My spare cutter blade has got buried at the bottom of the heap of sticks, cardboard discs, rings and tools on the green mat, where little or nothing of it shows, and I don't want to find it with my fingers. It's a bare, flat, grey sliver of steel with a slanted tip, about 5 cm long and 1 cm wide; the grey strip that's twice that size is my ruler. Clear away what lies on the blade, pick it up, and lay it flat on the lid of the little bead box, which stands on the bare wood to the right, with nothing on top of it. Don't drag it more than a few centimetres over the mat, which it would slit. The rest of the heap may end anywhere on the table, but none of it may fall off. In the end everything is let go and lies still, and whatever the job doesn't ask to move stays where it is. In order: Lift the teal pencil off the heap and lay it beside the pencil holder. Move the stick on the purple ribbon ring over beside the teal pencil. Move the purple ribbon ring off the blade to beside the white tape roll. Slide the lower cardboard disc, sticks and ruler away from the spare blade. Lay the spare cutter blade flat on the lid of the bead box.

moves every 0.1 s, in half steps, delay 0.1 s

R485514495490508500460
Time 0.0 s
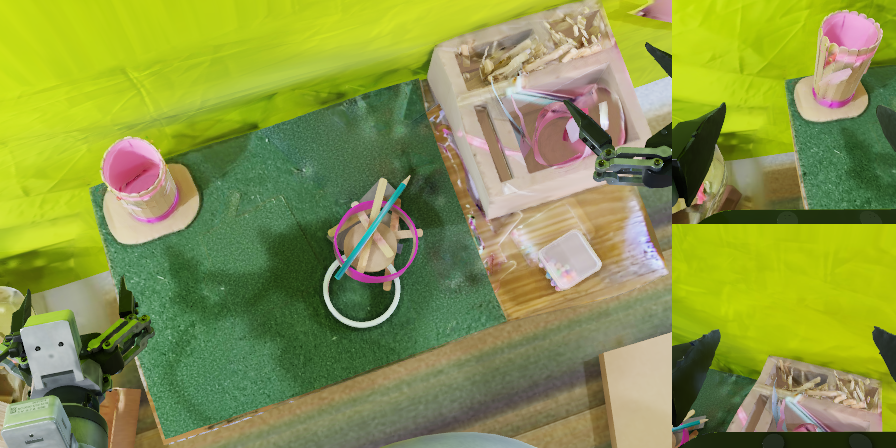C575 R563701344444525579581500558092e628713203 L437737300483555582598501519092e417703153

R469530490478518500460
R437540478467526502460e570452550
R420552471459530500460
R410576459446536496473e578464680
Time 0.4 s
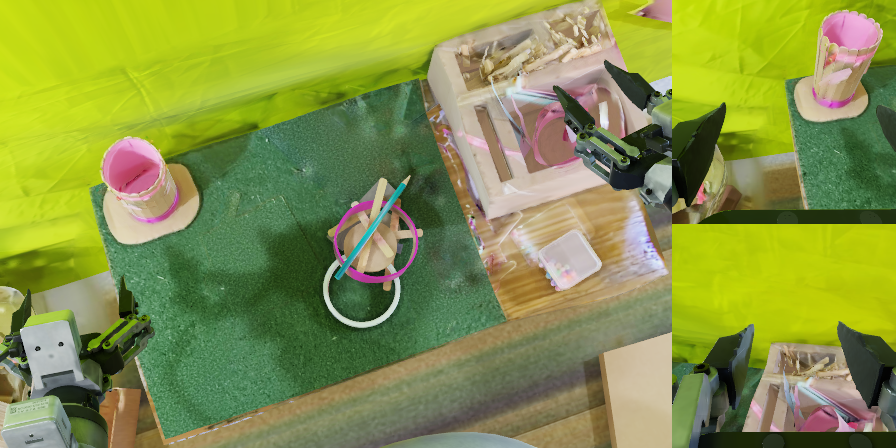C575 R557706343456538582590510543042e631712211 L437737300483555582598501519092e417703153

R403592451438542496484e506526735
R397606444428546492495e434568771
R391620432421550489500e497394904
R384628423413550486500e491224985
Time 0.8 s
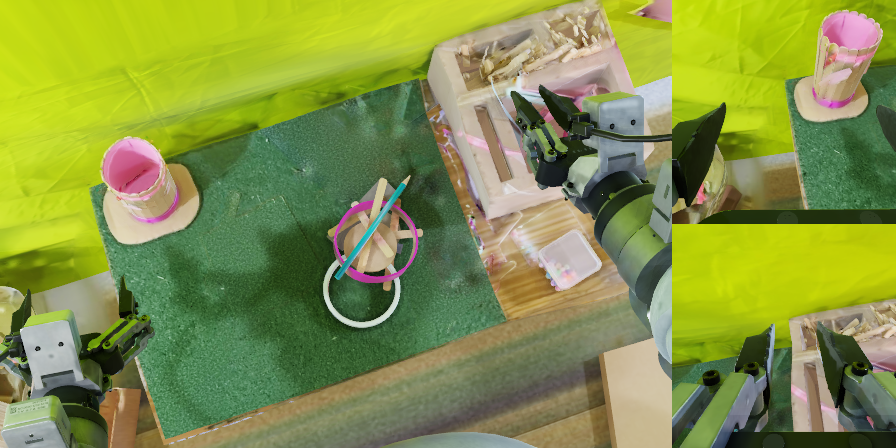C575 R540712343465551579593529523026e634710239 L437737300483555582598501519092e417703153

R419656413402556471500e445146974
R484694413388572456500e397114914
R539720424381590443500e367144845
R583728440379602432500e354190778
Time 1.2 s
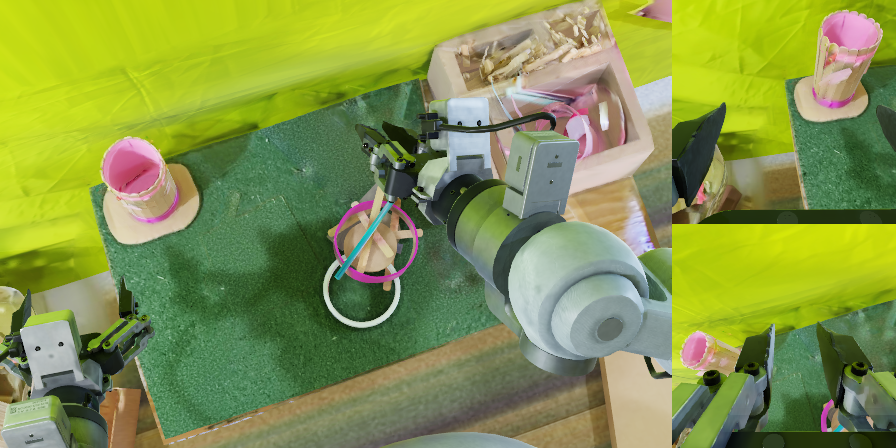C575 R506719331454568557587546515026e625695283 L437737300483555582598501519092e417703153

R604716457381608429500e350254712
R601688472395606431500e358334646
R563640490416592447500e378428583
R516564513464548477500e435488530
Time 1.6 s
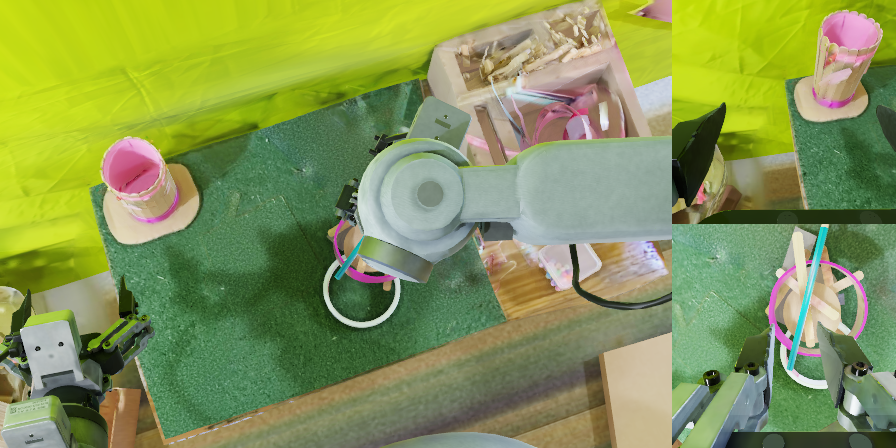C575 R513750320496599516589511456026e608674309 L437737300483555582598501519092e417703153

R502522511491514494500
R504504501
hold
hold
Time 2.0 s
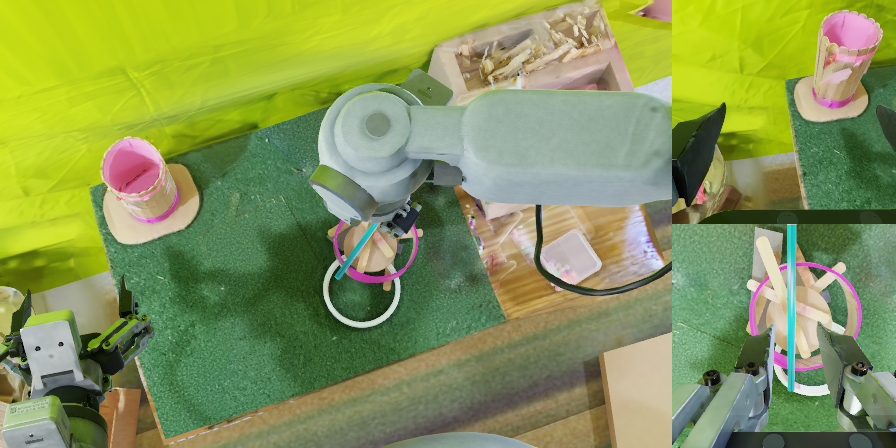C575 R514755322504600506582501443026e601673312 L437737300483555582598501519092e417703153

hold
R497518493498500502500
R492532490495500503500
R492536490493500503500
R495526493
R496520497e500528492
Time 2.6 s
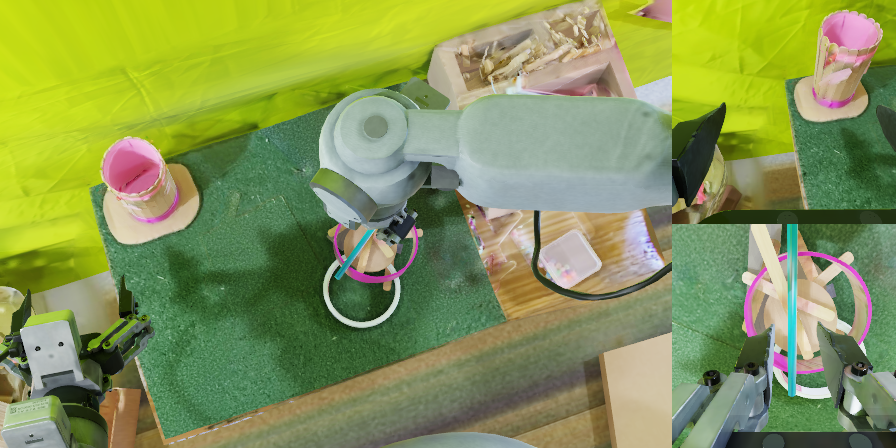C575 R513761320502600503582500443026e601676311 L437737300483555582598501519092e417703153

R498518500e500528492
R498518498
R498516502
R498516502
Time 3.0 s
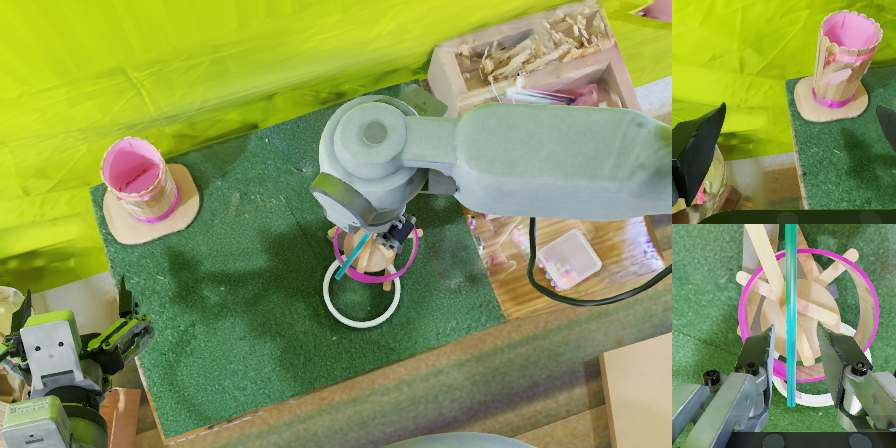C575 R513764320502600503582500443026e601679310 L437737300483555582598501519092e417703153

R500516500
R500512500
R500506502
hold
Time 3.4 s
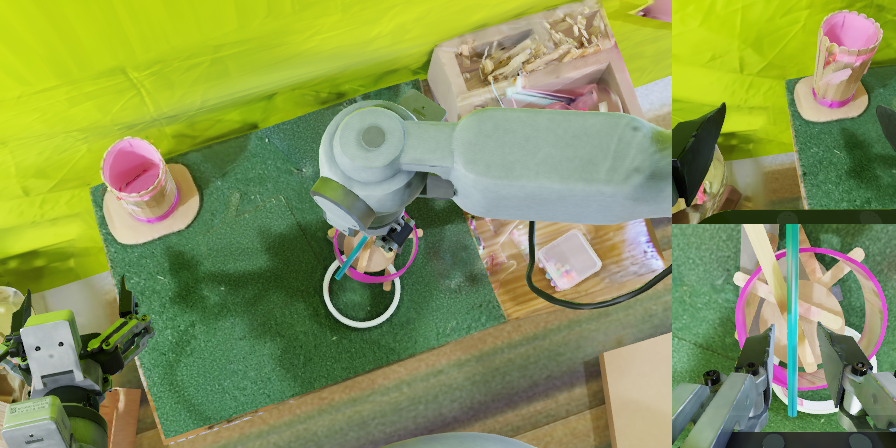C575 R513766320502600503582500443026e601681310 L437737300483555582598501519092e417703153

hold
hold
R498500502500498500473
R498500500500498500473
R500500500500500500482
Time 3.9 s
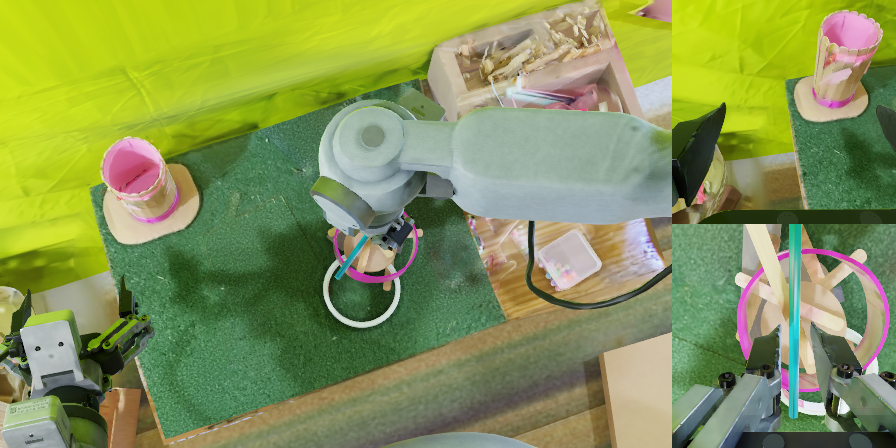C575 R513766320502600503583500444005e601681310 L437737300483555582598501519092e417703153

R500500500500500500495
R500500500500500500495
R500500500500500500495
R500482500
R498464500
R466464508502496500495
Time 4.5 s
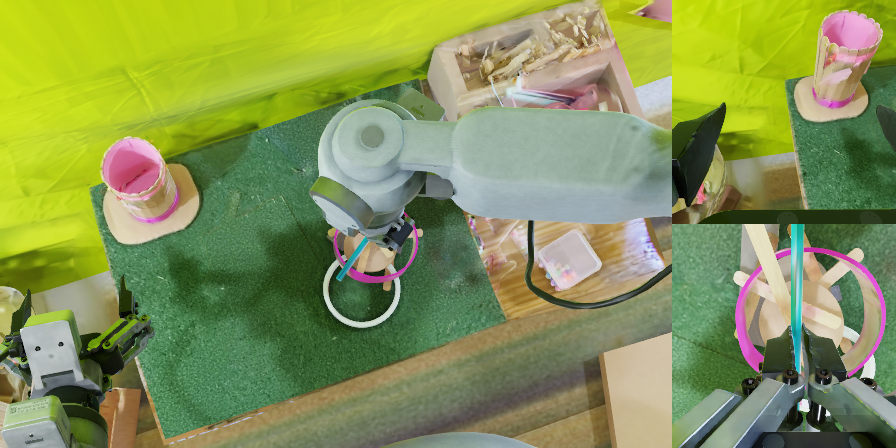C575 R513763320502600503583500444005e599680311 L437737300483555582598501519092e417703153

R438478515504490499495
R453492509502492498495
R457498510502494498495
R444500514502492498495
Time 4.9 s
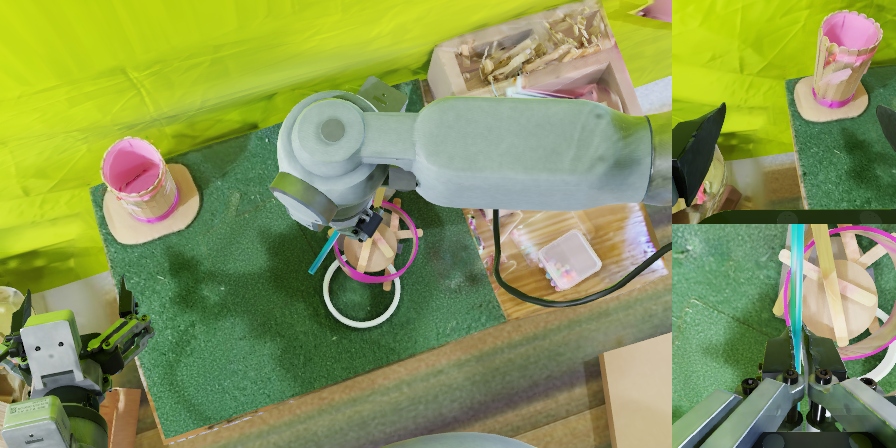C575 R503761322503600505585500448005e590679313 L437737300483555582598501519092e417703153

R441498511504492499495
R444498516504492499495
R436498514505490497495
R442498514502492498495
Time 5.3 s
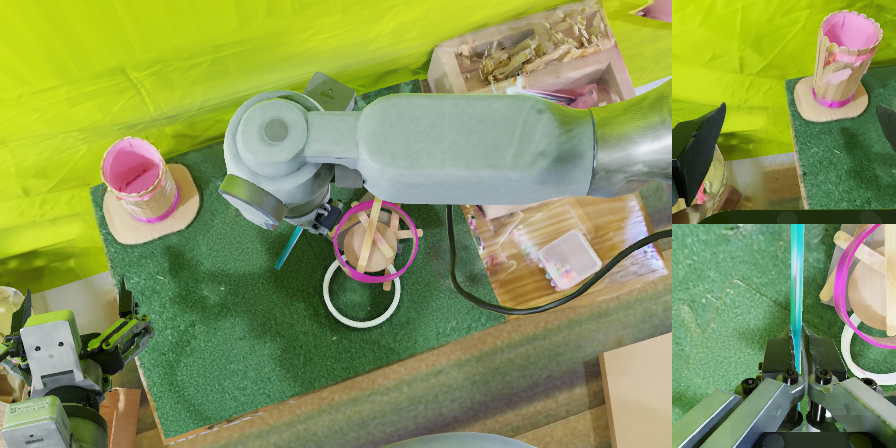C575 R492761323503600507588500453005e580679315 L437737300483555582598501519092e417703153

R444502514502492498495
R442506515505492497495
R455502510504494499495
R482516507
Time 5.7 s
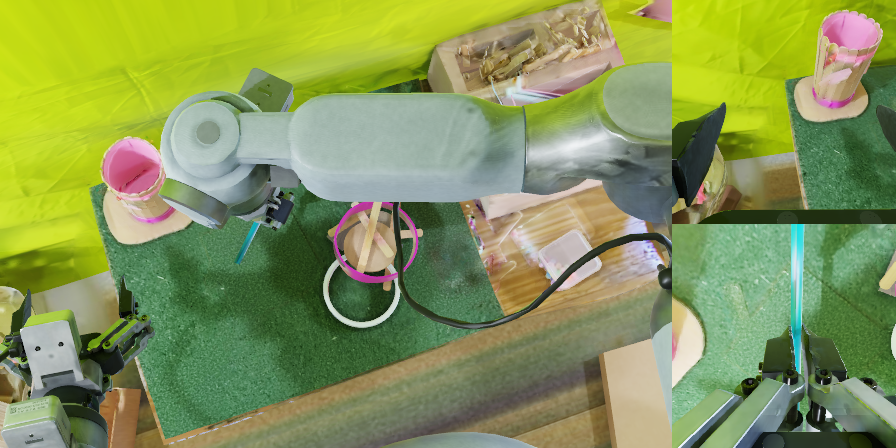C575 R480762325504599510591500459005e568679315 L437737300483555582598501519092e417703153

R497530507
R498538500
R500534500
R502526500
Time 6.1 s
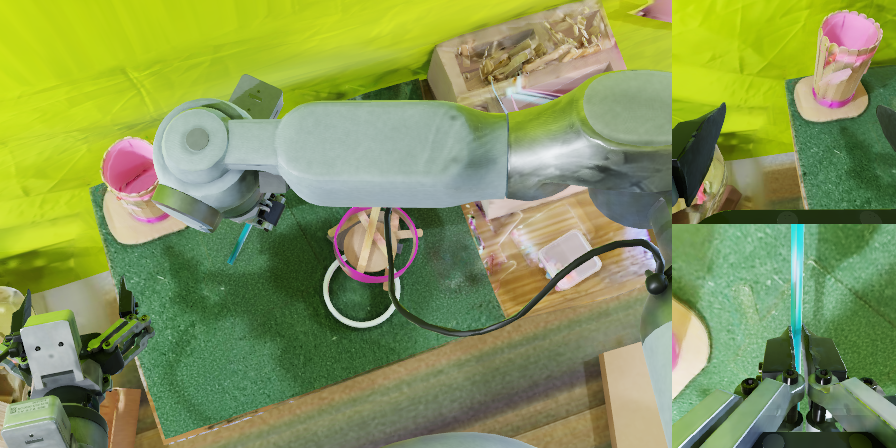C575 R479768326504599510591501459005e566681315 L437737300483555582598501519092e417703153

R500516500
R498512500
R498514500
R500516500
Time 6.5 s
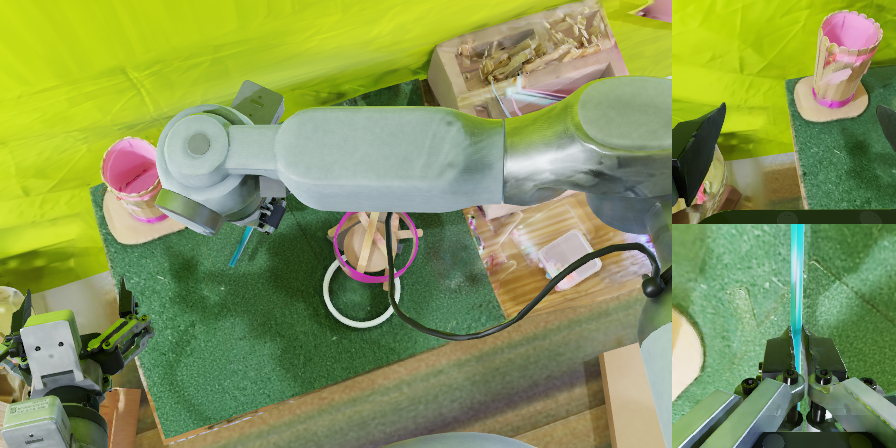C575 R479770326504599510591501459005e566682314 L437737300483555582598501519092e417703153

R500516498
R500516500e499518494
R500512500e499516494
R500506498
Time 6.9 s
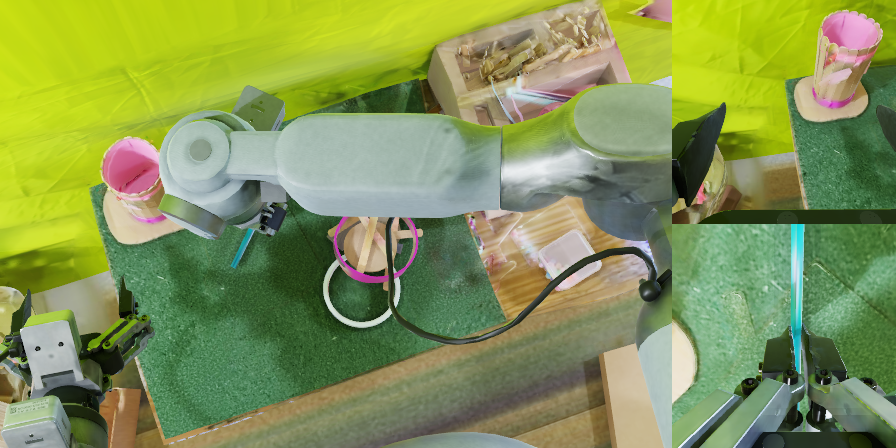C575 R480774326504599510591501459005e566684313 L437737300483555582598501519092e417703153

hold
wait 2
R498498500500500500519
R500496498500500500519
R500474500500500500516
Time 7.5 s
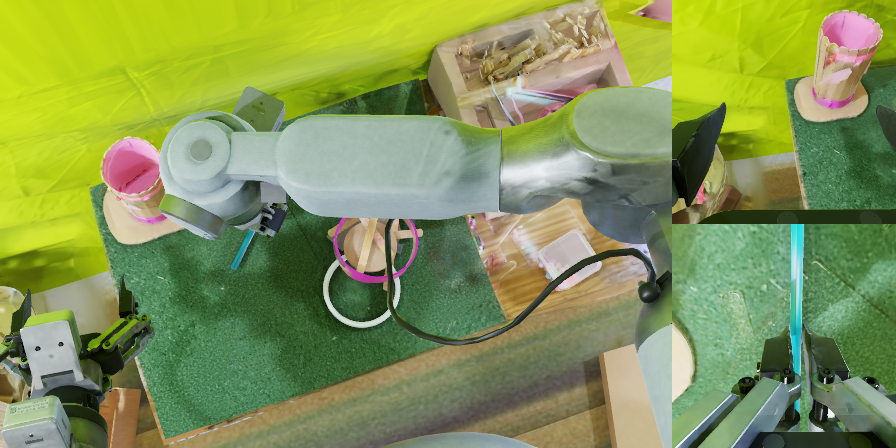C575 R479773326504599510591500459012e566685313 L437737300483555582598501519092e417703153

R500454500500500500506
R526438501502496500500
R555438498502492500500
R572460497502490500500
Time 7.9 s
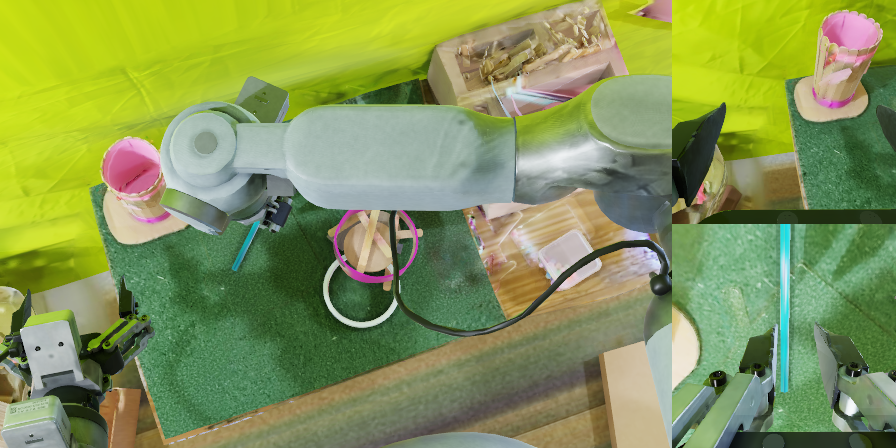C575 R485764326505599511592500461023e571681315 L437737300483555582598501519092e417703153

R571480493502488500500
R569494491502488498500
R569496493504488499500
R569494493504488499500
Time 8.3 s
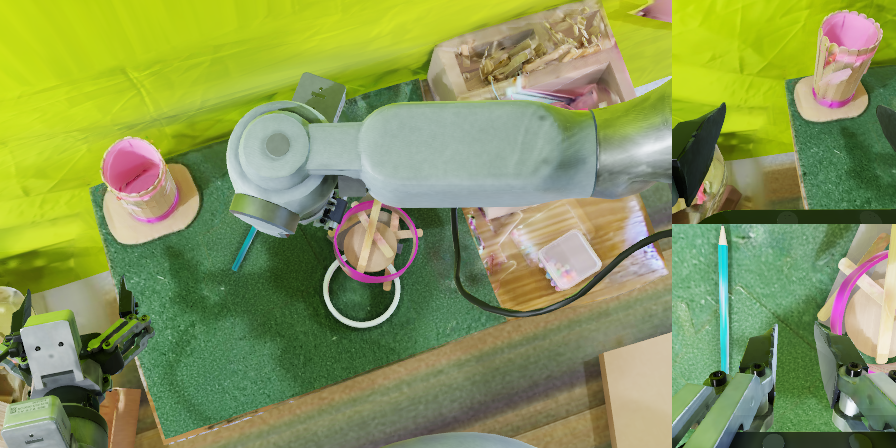C575 R499761325504599513595500469023e585677315 L437737300483555582598501519092e417703153

R564494494502490498500e564472494
R540496495502494500500e539472499
R531506498502494500500
R529514495
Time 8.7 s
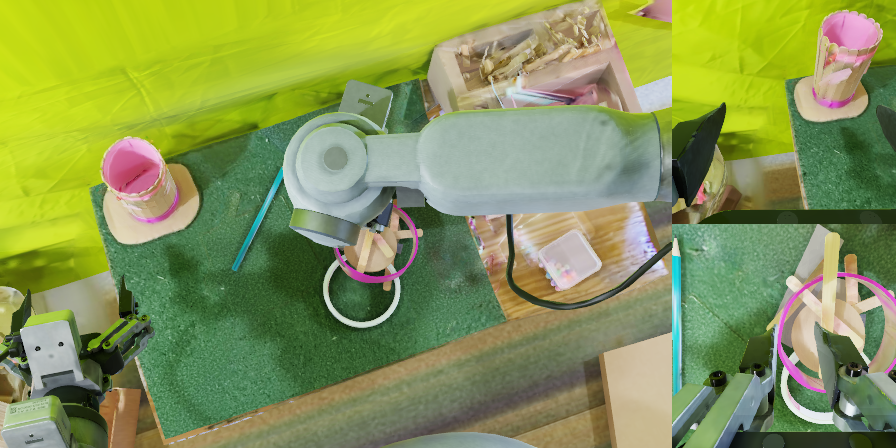C575 R508761324503599515597501474023e595674314 L437737300483555582598501519092e417703153

R531516498500496498500
R525514497
R517510497
R509512498
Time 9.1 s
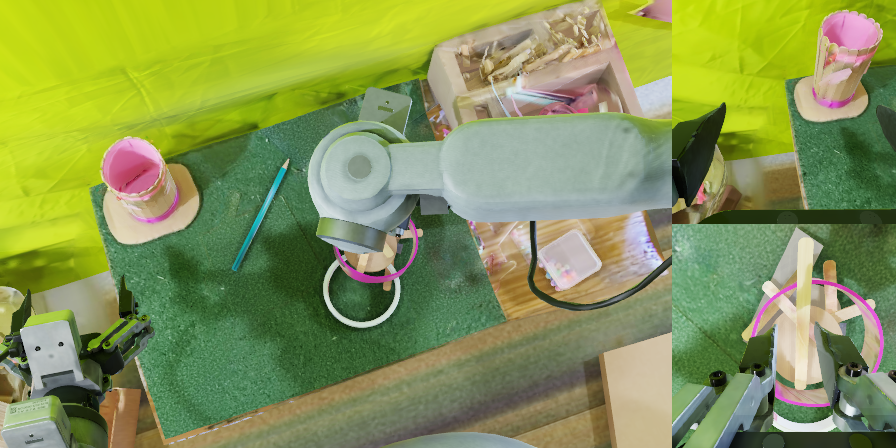C575 R513763324504599515597500476023e599673313 L437737300483555582598501519092e417703153

R502514498e500490502
R502518498e499490504
R502514500
R500514500
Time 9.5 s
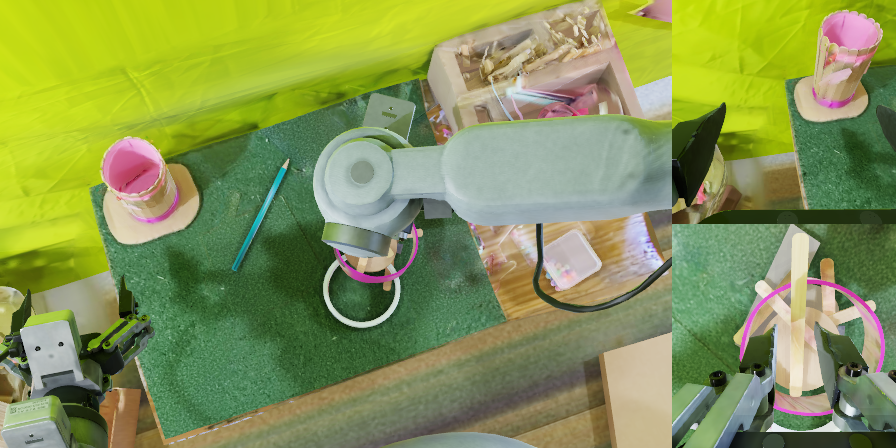C575 R513766324504599515597500476023e599673313 L437737300483555582598501519092e417703153

R500512500
R500508498
hold
hold
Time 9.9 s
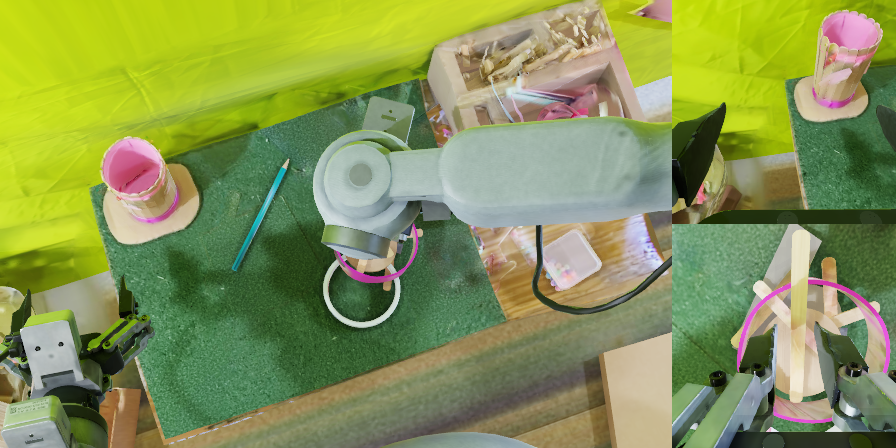C575 R513768324504599515597500476023e598673313 L437737300483555582598501519092e417703153

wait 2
R500500500500498500477
R500500500500498500477
R500500500500500500484
R502500500500500500494
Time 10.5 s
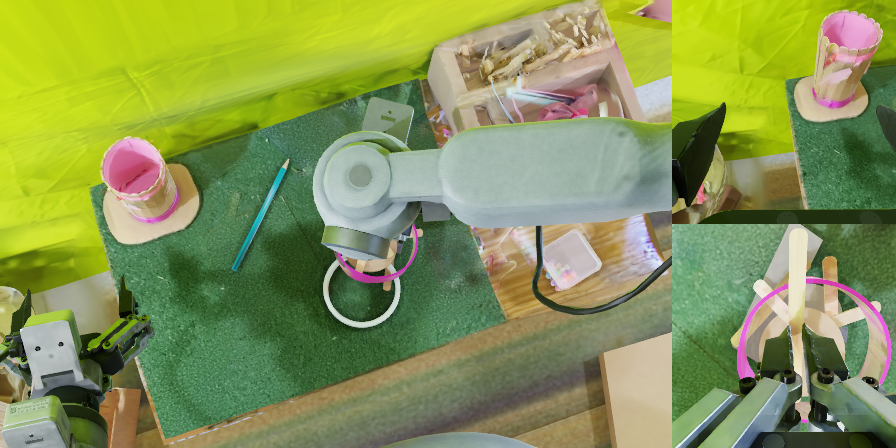C575 R513768324504599515597500476007e598673313 L437737300483555582598501519092e417703153

R500500500500500500494
R500500500500500500494
R502480500
R502462500
R482456501500502502494
R465462500497504504494
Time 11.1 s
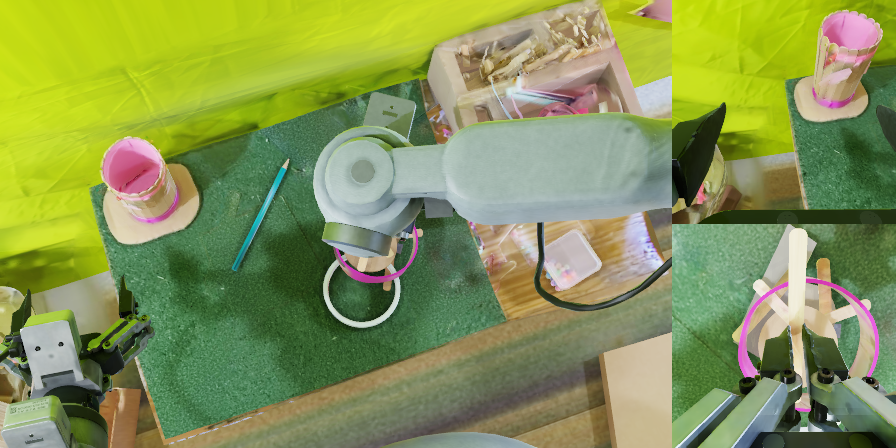C575 R513763324504599515597500476007e597672314 L437737300483555582598501519092e417703153

R443478497493506503494
R431490499491510502494
R441498499493508503494
R443500499491508502494
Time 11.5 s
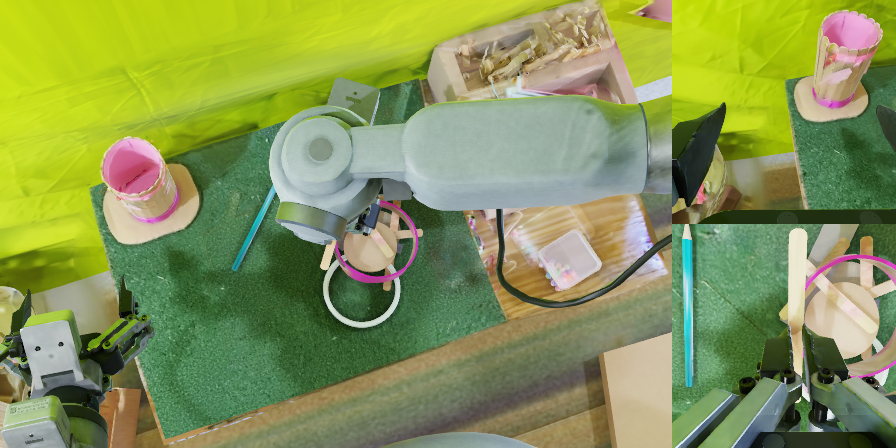C575 R501760323502599510596501472007e588673316 L437737300483555582598501519092e417703153

R436502496489510502494
R442500497493510503494e452532497
R450506497493508503494e459538492
R446514494489508502494
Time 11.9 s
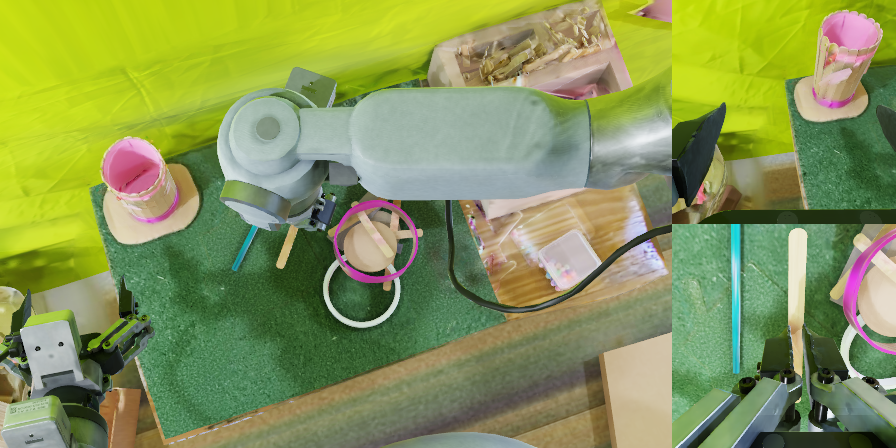C575 R491760322501600505594501467007e580676316 L437737300483555582598501519092e417703153

R464508497494506501494
R488520500
R500534500
R500540498e498536487
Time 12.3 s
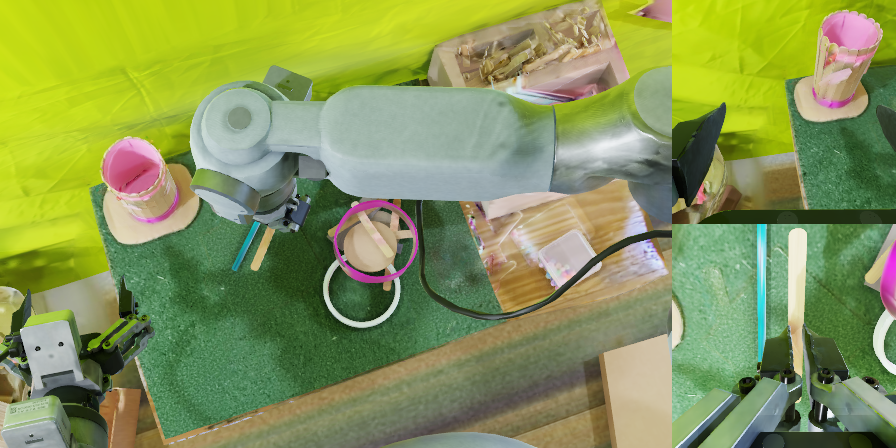C575 R485764322500600502593500464007e575681315 L437737300483555582598501519092e417703153

R500534498e500534488
R499526494
R498512498
R498510500
